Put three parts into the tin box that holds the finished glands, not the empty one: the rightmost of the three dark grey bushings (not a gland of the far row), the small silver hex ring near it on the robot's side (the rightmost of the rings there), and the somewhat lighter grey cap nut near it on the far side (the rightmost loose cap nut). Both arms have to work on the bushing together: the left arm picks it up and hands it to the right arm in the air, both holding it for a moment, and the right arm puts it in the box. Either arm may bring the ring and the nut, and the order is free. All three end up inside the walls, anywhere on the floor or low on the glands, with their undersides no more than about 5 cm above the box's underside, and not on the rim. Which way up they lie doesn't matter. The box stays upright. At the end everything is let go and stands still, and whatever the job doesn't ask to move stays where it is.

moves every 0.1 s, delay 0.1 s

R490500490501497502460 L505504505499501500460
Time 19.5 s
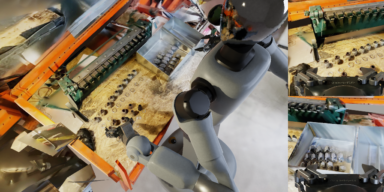C559 R580772505430559540548498588102e681729400 L461772377456560567584501554102e571721278

R479501481501494503460 L510508510499502499460
R473502474500492504460e508490503 L513509513499503499460e490490490
R473500474501492505473e511488506 L512509513498503499465e487487488
R474502473501492504484 L515510513498504499477
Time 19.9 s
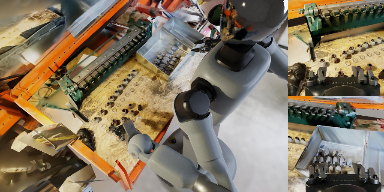C559 R572772498424555535541498591057e682728400 L464775380458561567585502552056e569720276

R473502472501492504493 L514509513499504499488
R472501473501492504500 L513510512499503499500
R472500474501492504500 L513509513498503499500e486494492
R472499475501492505500e502502510 L513509514498503499500e483492491
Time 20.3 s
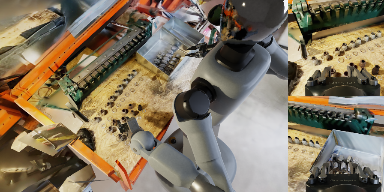C559 R562773488418550527531498595046e683727402 L470779385462563567587502548038e565718274

R472500474501492505500e502503511 L515509513499503499500
R473502474501492504500 L514510512499503499500
R473502474501492504500 L513509513499503499500e484498495
R473501475502492504500 L512509514499503499500e480498494
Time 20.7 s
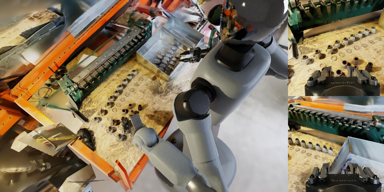C559 R551773478412544519520498598046e684729405 L475783390465565567589502545038e560717272

R473501475501492504500 L514509513498503499500
R473501475501492505500 L513509513498503499500
R473501475501492505500 L512508514499503499500
R474502474501492504500 L512509513499503499500e480500497
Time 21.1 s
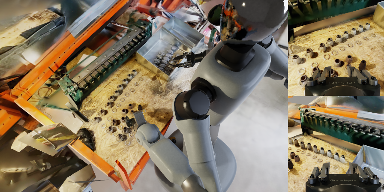C559 R540773468408538510509496600046e682733410 L480787394469568567591501541038e554717271

R473501474501492504500 L512510512499503499500e476499496
R473501474501492504500 L513510512498504499500
R473501475501492505500 L513510512498503499500
R473501475501492505500 L512509513499503500500
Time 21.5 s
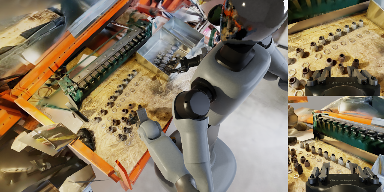C559 R530773458405532500498494600046e678739414 L485791399473570566593501537038e546719270

R474502474501492504500 L512510513499503499500e478504500
R473501474501492504500 L511510512498503499500e474503500
R473500474501492504500 L512510511498503499500
R483500484501495503500 L508506507
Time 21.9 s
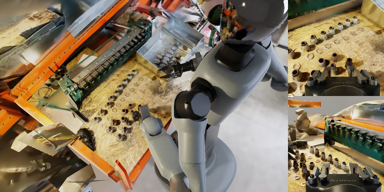C559 R519773448404527490487491599046e672745418 L490795404476571566594501534038e539721271

R486500487501495503500 L506506506499501500500e483500500
R485502485501495502500 L506506507499502500500e478500501
R484501485500495502500 L508506508
R490500489500497502500 L504504505
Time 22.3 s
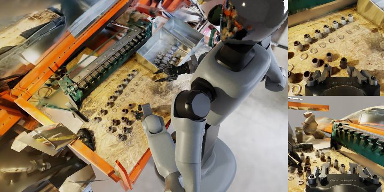C559 R513774442404524484481489598046e668750421 L493797407478572566595500531038e533722272

R492501492500498501500 L503503504499501500500e483498501
R492501492500498501500 L503503504e478496500
R491500493500498501500 L503503504
R493501493500498501500 L504503503500501499500
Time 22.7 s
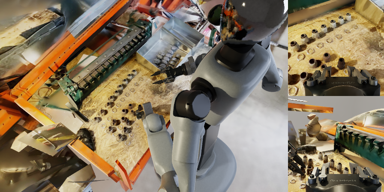C559 R509774439404522481478489597046e665752422 L495799408479573565595501530038e528722272

R494501494500498501500 L502502503e484496501
R495501495 L502502502e479494501
R495500495501498501500 L502502502
R495500494 L503502502499501500500
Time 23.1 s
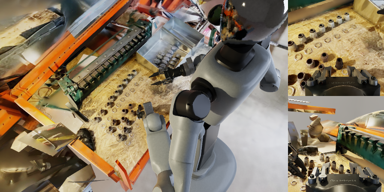C559 R507774437404521479476488596046e663753423 L496800409480573565595500530038e523721273

R496501496 L501502502e484497502
R498500497 Le485495501
hold
hold
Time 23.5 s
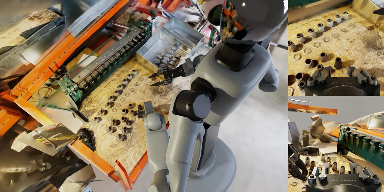C559 R506774436405520478475487596046e662754423 L496800410480573565596500529038e519721273

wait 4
L498507508
L495514515
L493517516e485518515
L494518515e482514515
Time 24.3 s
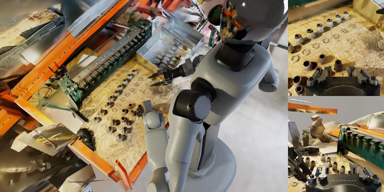C559 R506774436405521478475487596046e662754423 L495803414480573565596500529038e518725276

L495516512
L496514510
L497511507
L498509506e486501507
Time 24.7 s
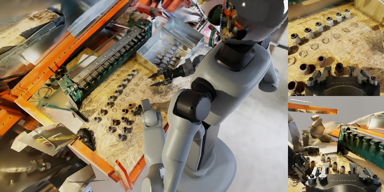C559 R506774436405521478475487596046e662754423 L493809419480573565596500529038e513730281

L500505503500500500462e486498504
L500501500500501500462
L501500500500500500474
L500500500500500500481
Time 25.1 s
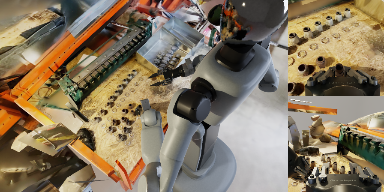C559 R506774436405521478475487596046e662754423 L493811420480573565596500529020e510730283

L501500500500500500481
L501500500500500500481
L501487501
L501475502
L501460508503503499490
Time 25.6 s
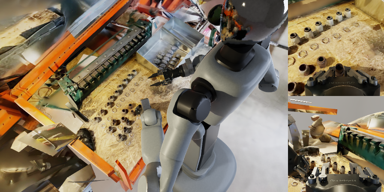C559 R506774436405521478475487596046e662754423 L493808420480574564596500529020e509729282

L502454512505505497490e469474498
L501452517506507497490e461469501
L500452521507509497490
L501454523508510496490
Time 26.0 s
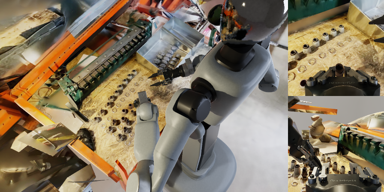C559 R506774436405521478475487596046e662754423 L494791424489570570597494522020e499720282

L499456524508509496490
L499462521507508496490e473477508
L499468517506507497490e473475507
L498485507503504499490
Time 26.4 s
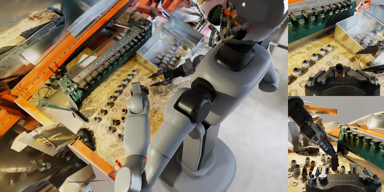C559 R506774436405521478475487596046e662754423 L494774433503563578599485508020e490713284

L500496502
hold
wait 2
R490503497
R481505495
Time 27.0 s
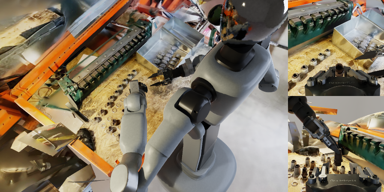C559 R505774436405521478475487596046e661755423 L494772435505561579599485506020e487710285

R484504495
R487504496
R487505496e491505511
R488504496e492505514
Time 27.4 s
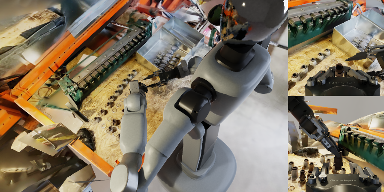C559 R499775434405520478475487596046e656758423 L494772434505561579599484506020e487710285

R491505496
R494504497
R495503498
R495503499e497502509
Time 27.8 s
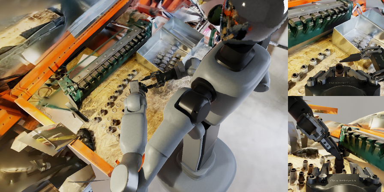C559 R495776433405520478475487596046e654759426 L494772434505561579599484506020e487710285

R494503499e497502512
R495504498
R495504497
R496503498
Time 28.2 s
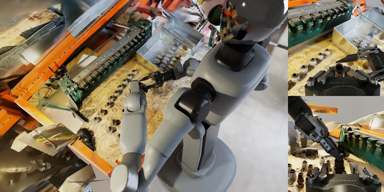C559 R493776432405520478475487596046e652760429 L494772434505561579599484506020e487710285

R498502499500499500460
R500502501500499500460e500500506
R501502500500500500465
R501502500500500500478
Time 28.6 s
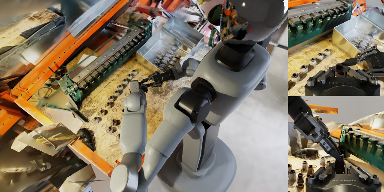C559 R492776432405520477474487596022e651760430 L494772435505561579599484506020e487710285

R501502500500500499478
R501502500500500499478
R501502500
R501502500
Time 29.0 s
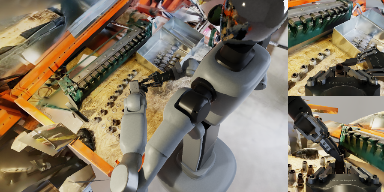C559 R492776432405520478475487596022e651760430 L494772434505561579599484506020e487710285

R501502500
R501502500
R501502500
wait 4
L500500500500500501521
L500500500500500501521
L500500500500499500518
R499498500 L500500500500500500506
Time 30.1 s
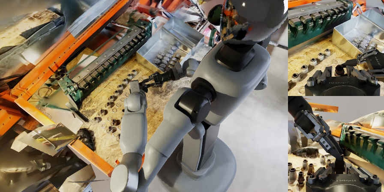C559 R493777432405521477474487596022e652760430 L494772434504561579599485506036e487710285

R499498500
R499498500
R499498500
hold
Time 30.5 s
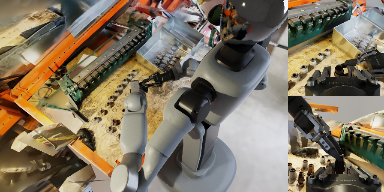C559 R493777432405521477474487596022e652760429 L494772435505561579599485506040e486708285

R502501514495505499490 L495488495
R505503528491510497490 L491476489
R508506536490513496490 L485477490501501502500
R509504536490513496490 L482486492501502504500e486450501
R509504536490513496490e506497494 L476495494500501505500e497477498
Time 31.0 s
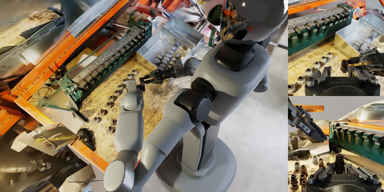C559 R495778442403522487487500599022e653759426 L489764431504560580599487505040e483695283

R508503536490513496490e505497497 L474498496500501505500
R509505535491513496490 L472499497501500504500
R509504536490513496490 L471500497501500503500
R509504535490512496490e499500497 L471500497501500504500
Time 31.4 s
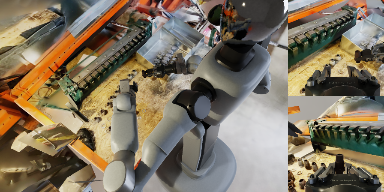C559 R498780456404527501506516599022e654759423 L480762430502559580600493503040e483691282

R509503537491512496490e500500504 L470500497501500504500
R509504536493510496490 L473500497501500503500
R508503536493509497490 L473500497501500504500
R508503537492511497490 L484500498
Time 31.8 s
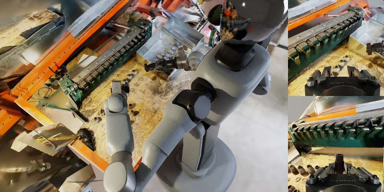C559 R501782469407533512522528593022e652759422 L469762430500558582600499501040e484692282

R508504538491513496490e496503508 L494502498
R508504534492512493490e495504516
R508503530494509489490
R508501530496507488490
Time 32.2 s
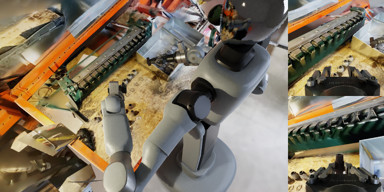C559 R505785483413544522540537584022e650760427 L466762429498558582600501501040e484692282

R509500534498505487490e518482597
R513505533500501486490e520473598
R514505533501501488490
R515508533500502490490
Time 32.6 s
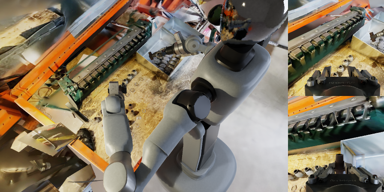C559 R509786496424560525552534579022e653755454 L466762429499558582600500502040e484692282

R515509533500502491490e505474547
R516509534500502489490e503470550
R517509534499502488490
R516508535499503488490
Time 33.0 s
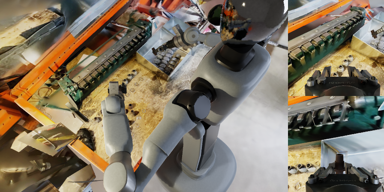C559 R515790508434571525558528576022e654745473 L466762429498558582600500502040e484692282

R517509535499503488490e494465544
R515510534499503487490e490463543
R516512537500503486490
R512516534499503486490
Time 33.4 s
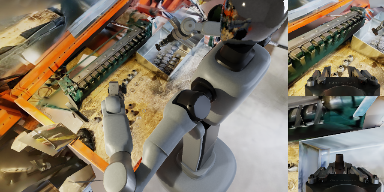C559 R521794520448582524566520573022e650733489 L466762429498558582600500502040e484692282

R511519533499504486490
R507523530500502491490
R505525527501501497490e491487512
R505519515e497488508
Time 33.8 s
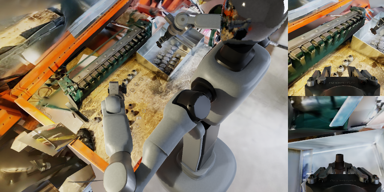C559 R524801531460588524570512570022e643724499 L466762429498558582600500502040e484692282

R504517512
R499517510
R501520509
R501515506e493490508
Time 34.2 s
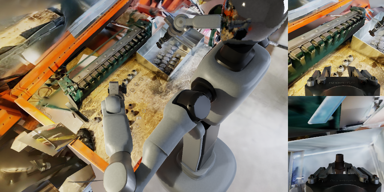C559 R524808536461588525570512570022e641722501 L466762429498558582600500502040e484692282

R501513505e493486510
R501510507
R501509505
R500507503
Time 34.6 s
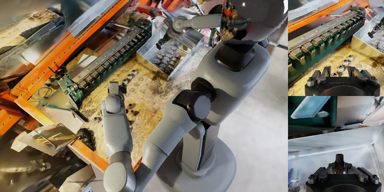C559 R524813538461589525571511570022e639719504 L466762429498558582600500502040e484692282

R500506502e495491506
R500507502e494488508
R501506504
R502505504
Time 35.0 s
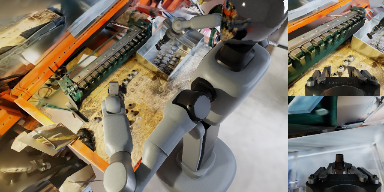C559 R523815538461589525571512570022e637717505 L466762429498558582600500502040e484692282

R501503501500500500518
R501502500500500500518e497491505
R501502500500500499516e497491505
R502501502501500499505
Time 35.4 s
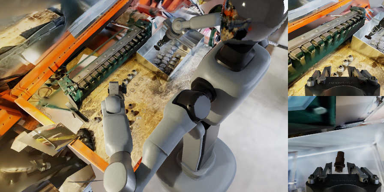C559 R523816538461589525571512570036e636716506 L466762429498558582600500502040e484692282

R502501502
R502502500
R502502500
R502502500
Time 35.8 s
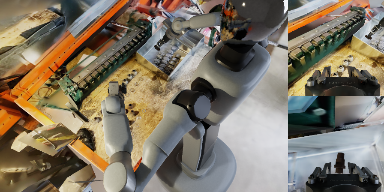C559 R523816539461588525571511570039e636715506 L466762429498558582600500502040e484692282

R502502500
R502502500
R502502499
R502501499
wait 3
R504484494
R506468488
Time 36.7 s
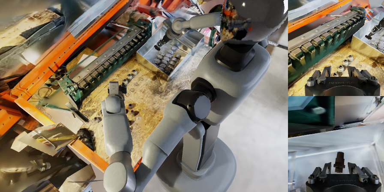C559 R524816538462589525571511570039e636715506 L466762429498558582600500502040e484692282

R502453481
R499448476
R494457471500496502500
R490467470501493502500
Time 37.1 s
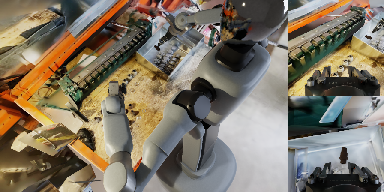C559 R526800531462589525571511570039e642709507 L466762429498558582600500502040e484692282

R488478469501490502500e501488504
R486483468501489503500e499488504
R486490469502489502500
R485495468502489502500
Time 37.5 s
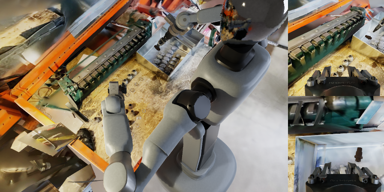C559 R522792519456587521561511578039e643705508 L466762429498558582600500502040e484692282

R483496466501489502500
R484497465501489502500
R483498465501489502500
R484499465500490502500e486497505
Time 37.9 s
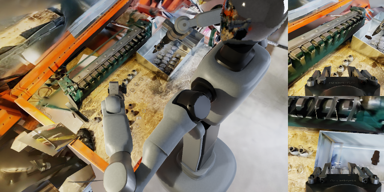C559 R515790506451586517548511587039e640706509 L466762429498558582600500502040e484692282

R484499466500490502500e485495506
R485498468502489502500
R485500466502489502500
R486502465501490502500
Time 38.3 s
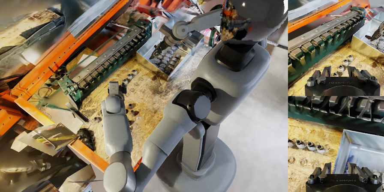C559 R509790493447584511535510593039e634706510 L466762429498558582600500502040e484692282

R486503465500490502500
R487503464500490502500e480496505
R488504465501489502500e478494505
R487504466502489502500
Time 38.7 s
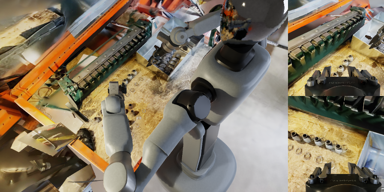C559 R504791480443582504522510597039e628708511 L466762429498558582600500502040e484692282

R488505466501490502500
R488505465501490502500
R489507466501490501500e475499502
R489507465501490501500e473497502
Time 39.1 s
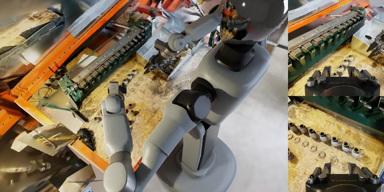C559 R499793467441581498507508599039e620709511 L466762429498558582600500502040e484692282

R488506469502490502500
R488506468501490502500
R488508467501490502500
R489509467501490502500e471499498
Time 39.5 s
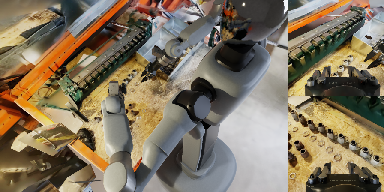C559 R494796453439579491493506600039e610709511 L466762429498558582600500502040e484692282

R490511467501490501500e469497498
R488510471502489501500
R488512470502490502500
R489513472502491502500
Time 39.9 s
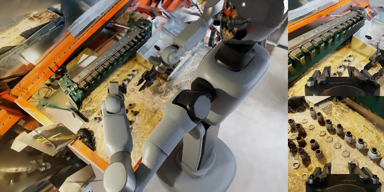C559 R489799440439578483478504597039e599710510 L466762429498558582600500502040e484692282

R495510481501494501500
R494508485501495501500e481495497
R493509484501494501500e478494496
R494509483501494501500
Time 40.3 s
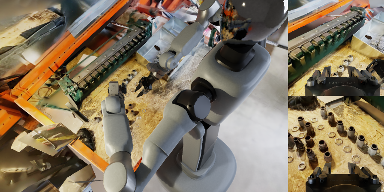C559 R487803432439577479469502595039e592711508 L466762429498558582600500502040e484692282

R496506491501497500500
R497505491500497500500
R496505491500497500500
R497506493500497500500e487495497
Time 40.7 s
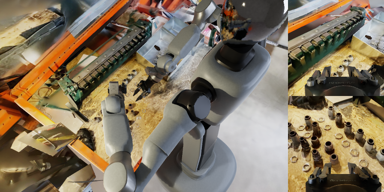C559 R485806427440576476463501593039e586711506 L466762429498558582600500502040e484692282

R498505493501497500500e488494498
R497504496
R497503496501498501500
R498503496
